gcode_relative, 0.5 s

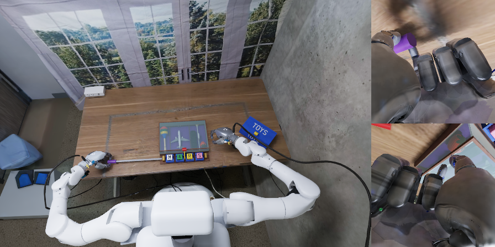R 487 -185 121, -1 35 -94, -99 -10 -3, 11, tips -40 -157 238, -38 -173 237, -15 -141 140, 8 -146 132, 23 -149 128. L 370 483 30, 3 -25 -97, 100 10 0, 19, tips -59 147 229, -60 174 230, -27 144 136, -6 144 133, 13 147 129. Camera -112 -8 1353, 51 0 -86, 0 -100 0

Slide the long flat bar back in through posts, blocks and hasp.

T1 G91 G1 X-6.0 Y14.0 Z-78.0 A1.1 B0.5 C-1.2 S10.4
T2 G91 G1 X-0.1 Y0.6 Z0.1 A0.0 B0.0 C0.1 S0.0
